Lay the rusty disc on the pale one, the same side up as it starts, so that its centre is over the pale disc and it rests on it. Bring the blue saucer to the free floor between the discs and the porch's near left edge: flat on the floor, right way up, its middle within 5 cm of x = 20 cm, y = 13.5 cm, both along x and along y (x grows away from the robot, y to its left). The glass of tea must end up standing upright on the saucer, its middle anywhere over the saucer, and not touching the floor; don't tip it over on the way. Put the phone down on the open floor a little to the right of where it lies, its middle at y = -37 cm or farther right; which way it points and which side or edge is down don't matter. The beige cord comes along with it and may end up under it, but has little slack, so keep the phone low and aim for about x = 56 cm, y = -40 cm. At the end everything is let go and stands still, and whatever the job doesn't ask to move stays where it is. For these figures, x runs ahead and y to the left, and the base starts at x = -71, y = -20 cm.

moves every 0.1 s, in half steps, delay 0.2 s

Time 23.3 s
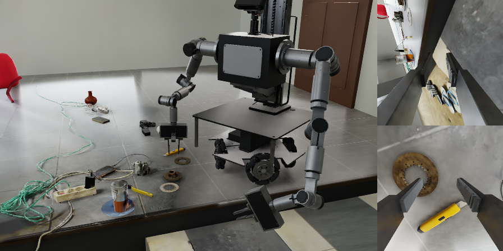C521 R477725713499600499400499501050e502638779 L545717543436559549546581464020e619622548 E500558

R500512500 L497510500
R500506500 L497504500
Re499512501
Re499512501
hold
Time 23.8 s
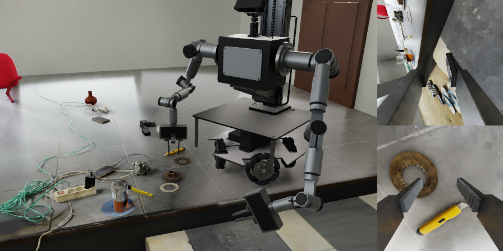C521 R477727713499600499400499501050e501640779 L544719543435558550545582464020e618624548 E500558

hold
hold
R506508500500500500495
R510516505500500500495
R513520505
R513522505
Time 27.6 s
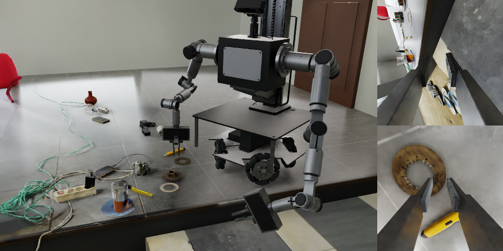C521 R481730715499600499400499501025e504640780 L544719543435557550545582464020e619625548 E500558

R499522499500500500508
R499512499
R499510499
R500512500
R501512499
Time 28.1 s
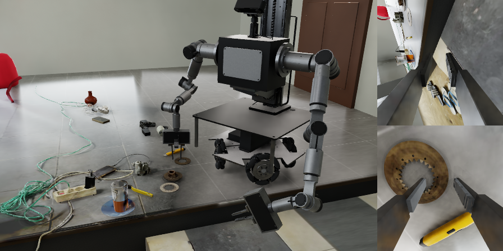C521 R481735715500600500400500501041e505641779 L544719543435557550545582464020e619625548 E500558

R501512499
R500506500
R499506499
R499510499
R500508500
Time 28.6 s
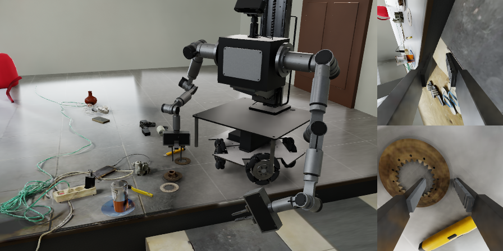C521 R481737715500600500400500501041e505642779 L544719543435557550545582464020e619625548 E500558

hold
hold
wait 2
R499502499500500500481
R499502499500500500481
R501500499500500500476
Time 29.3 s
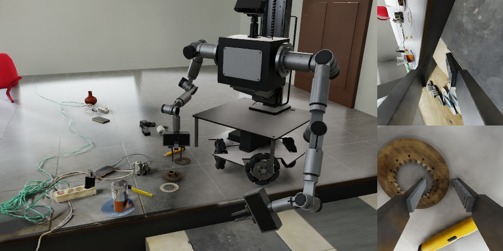C521 R481738714500600499400500501038e505642778 L544719543435557550545582464020e618625548 E500558

R500500500500500500484
R500496500500500500490
R501498501500500500490
R500500500500500500490
hold
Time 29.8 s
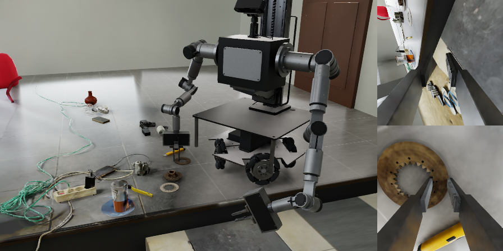C521 R481738714499600499400499501021e505642778 L544719543435557550545582464020e618625548 E500558

R500492500
R500482500
R500478500
R500476500
R500476500
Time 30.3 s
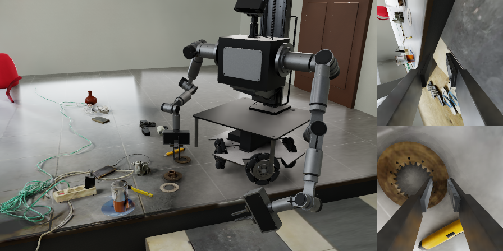C521 R481735714499600499400499501021e505641779 L544719543435557550545582464020e618625548 E500558

R500476500
R500476500
R500476500
R500476500
R500476500
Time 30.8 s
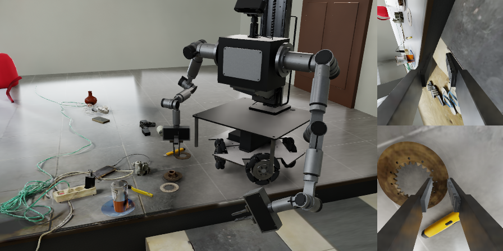C521 R481728714499600499400499501021e504641780 L544719543435557550545582464020e618625548 E500558

R500476500
R500476500
R499476501
R499474501
R500478500
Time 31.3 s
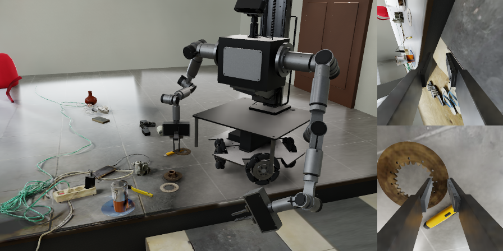C521 R481722714499600499400499501021e503640781 L544719543435557550545582464020e618625548 E500558

R500480500
R500488500
hold
hold
hold
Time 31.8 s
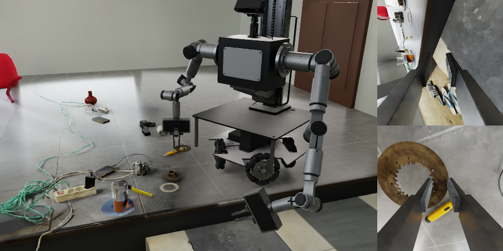C521 R481717714499600499400499501021e502640781 L544719543435557550545582464020e618625548 E500558

R496504493e499506493
R486514470500506500490e495522469
R474526440497514500490e492540439
R465532410496516498490e486550409
R462530385497516497490e479554383
R462520360497516497490e470548359
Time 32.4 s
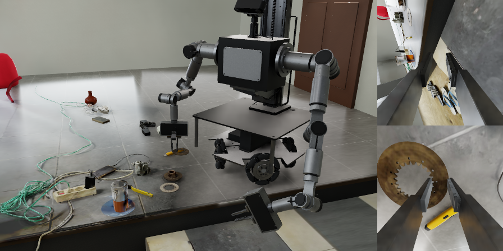C521 R477721706500600499400500508022e501644771 L544719543435557550545582464020e618625548 E500558

R467508345499512499490e466536346
R472492338499506499490e466520340
R477478344500504500490e469502346
R482468358e471488360
R486464385501498504490e476480386
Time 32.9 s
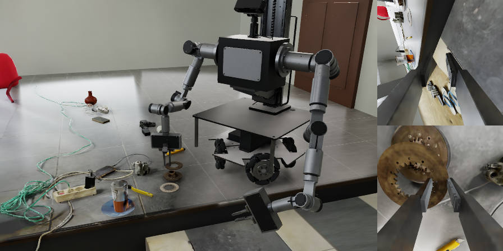C521 R469724669502600498402502519022e493653735 L544719543435557550545582464020e619625548 E500558

R490468416e485480416
R496478449e491486449
R498490480e495494480
R499498496
hold
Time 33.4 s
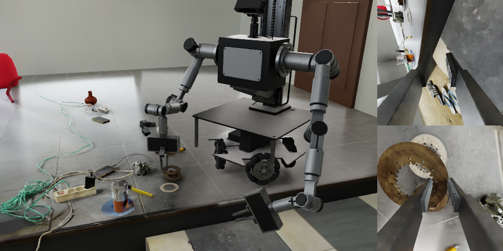C521 R467716645501600499402501518022e488650711 L544719543435557550545582464020e619625548 E500558

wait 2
R497508494
R496516490
R496520487
R496520484
R495520486
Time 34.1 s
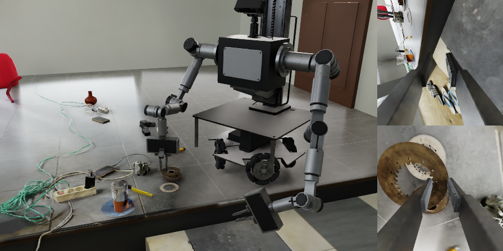C521 R466718644500600499402501518022e488649710 L544719543435557550545582464020e619625548 E500558

R495520486
R495520486
R495520486
R495522488
R495524488
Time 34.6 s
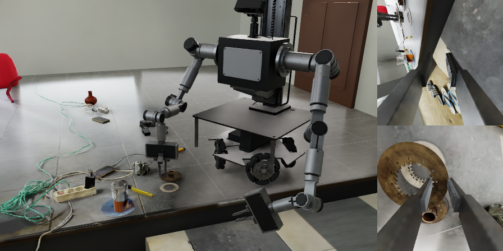C521 R465724640501600499402501518022e488648707 L544719543435557550545582464020e619625548 E500558

R496524490
R499524493
R500524494
R500524497
R499524496
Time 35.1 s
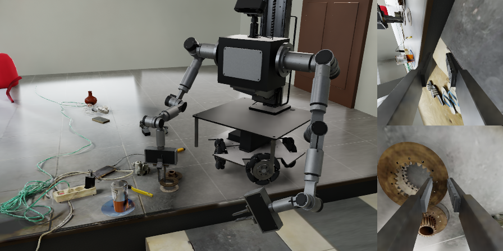C521 R464730638501600499402501518022e488647704 L544719543435557550545582464020e619625548 E500558

R500524497
R500520497
R500516500
R500508500501498501514
R499502499501498501509
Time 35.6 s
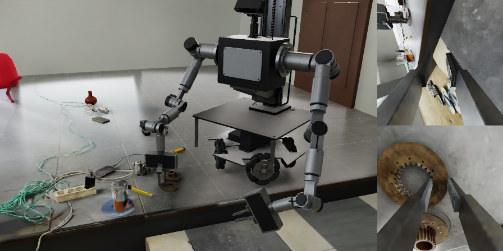C521 R464736638501600499402501518022e488647703 L544719543435557550545582464020e619625548 E500558

R499500499500500500511
R500500500500500500507
R500490500500500500505
R500480500
R501476501500500500505
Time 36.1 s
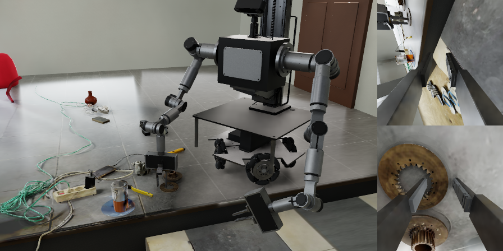C521 R464737637500600500402500518038e488647702 L544719543435557550545582464020e619625548 E500558

R501474501
R499474501500500500507
R497474500500500500505
R494476500496502501507
R489478500491502502506
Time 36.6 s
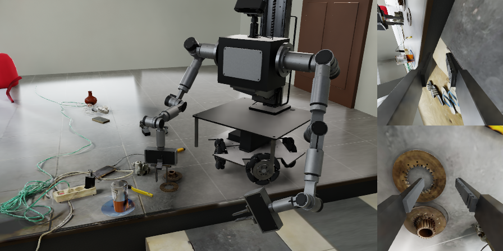C521 R464729636499600499401500517047e487647703 L544719543435557550545582464020e619625548 E500558

R483482502489500502507
R480484502487500501505
R477486502487502501507
R477486502486502502505
R477486502487502504506
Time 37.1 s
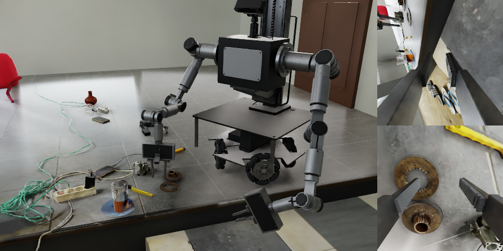C521 R459723636498599490402500518058e487649709 L544719543435557550545582464020e619625548 E500558

R477486502487502504505
R477486499486502502507
R479486501486502502505
R479486501486500502506
R477486502486500502505
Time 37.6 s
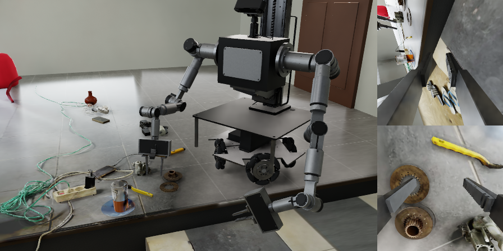C521 R453719636495597477402500520069e486651717 L544719543435557550545582464020e619625548 E500558

R477486502487502504507
R477486502487502504505
R477484499486502502506
R479484501486502502505
R477484502484502504507
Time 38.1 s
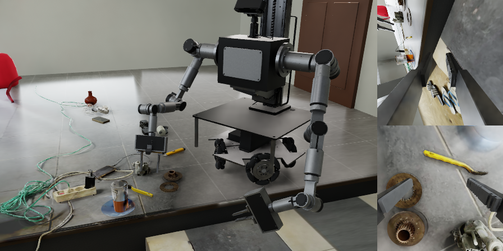C521 R447714636492593464402499521080e486652725 L544719543435557550545582464020e619625548 E500558

R477486502486500502505
R479486501489500502506
R480486499489502502500
R490494501493502501500
hold
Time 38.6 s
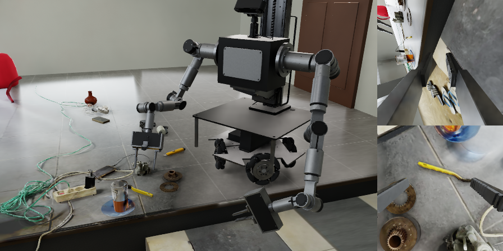C521 R442710636489587453402500522091e487652731 L544719543435557550545582464020e619625548 E500558

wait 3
B504499494
B509497488
B513495484
B516494481
B517493480
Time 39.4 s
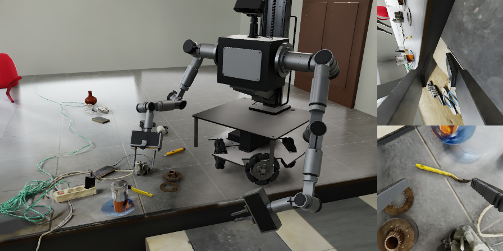C521 R439709637488586451403500523091e486652734 L542719543436557551545582464020e617625547 E500558

B517493480
B517493480
B517494480
B517494480
B517494480
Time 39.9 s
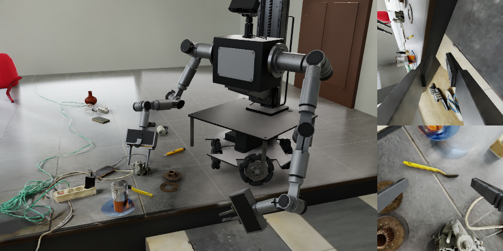C521 R432709642486586452404500528091e483652736 L529719543438557554543582461020e604625544 E500558

B517494481
B517494481
B517494480
B517494480
B517494480
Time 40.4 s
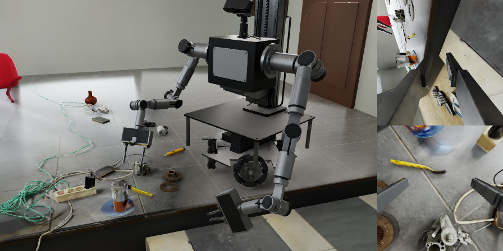C521 R425709647484586452405500533091e481652739 L518719544441557556541582460020e593625541 E500558

B517493480
B517493480
B517493480
B517493480
B517493480
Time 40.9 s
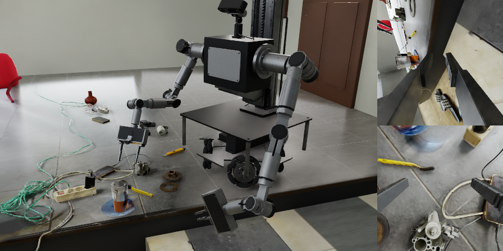C521 R417709654481586453407500538091e478652742 L504719545444557560539582457020e579625539 E500558

B516493480
B516492480
B516492480
B516492481
B517492481
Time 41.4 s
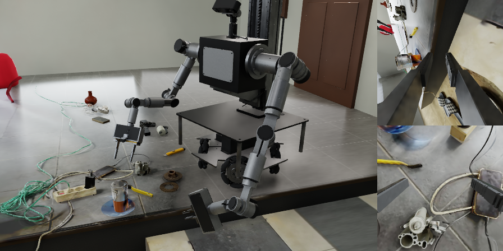C521 R410709660479586454409500542091e475652745 L492719547447557562536582456020e566625537 E500558

B517492480
B517492480
B516492480
B516492480
B516492480
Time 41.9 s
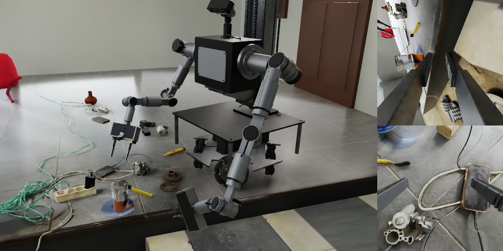C521 R403709666476586455412500547091e473652748 L480719550450557565534582454020e553625536 E500558

B516493480
B517493480
B517492480
B517492480
B517492480
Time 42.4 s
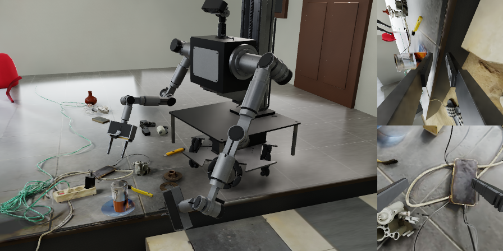C521 R397709674474586457414500551091e471652752 L468719553454557567532582452020e540625535 E500558

B516492480
B516492480
B516492481
B516492481
B517492480
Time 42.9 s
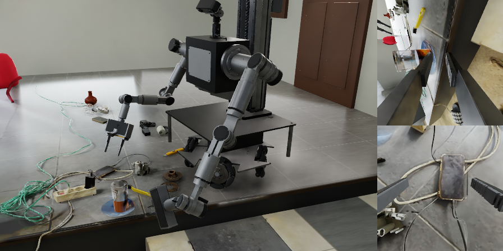C521 R391709681472586458417500555091e468652755 L455719557457557570529582451020e527625536 E500558

B517493480
B512495486
B508496492
hold
hold
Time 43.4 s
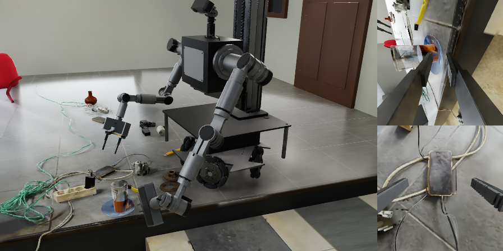C521 R386709688470586459419500559091e467652759 L444719561460557572527582449020e516625537 E500558

hold
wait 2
L500504500e503502499
L494512504497496501500e510508498
L489522506497494501500e522516494
L490532509496490500500e530522496
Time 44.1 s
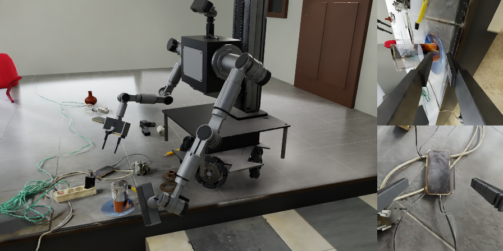C521 R385709689470586460420500560091e467652759 L442719562460557571527582449020e515625537 E500558

L482532516495486502500e549528489
L484530517495484502500e557532490
L486528518497480501500e556530492
L490520522500478500500e557526490
L493512525500478500500e561524490
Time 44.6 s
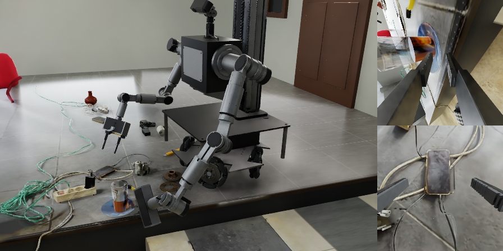C521 R385709689470586460420500560091e467652759 L437726566451559564532580449020e524631534 E500558

L498504525500476500500e563522491
L500496524503476499500e561518490
L506492522505478498500e552514492
L509488519505478498500e549510493
L511488516505482498500e542508494
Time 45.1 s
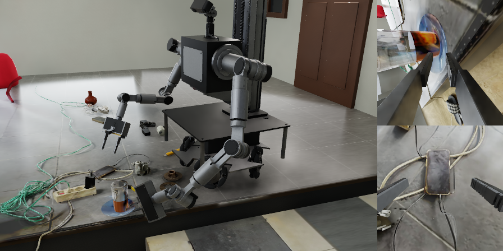C521 R385709689470586460420500560091e467652759 L435726573438558552541581459020e539636532 E500558

L510490511505488498500e529504498
L508496508503492499500e516502498
L505500504e507502499
L504504502
L501502503
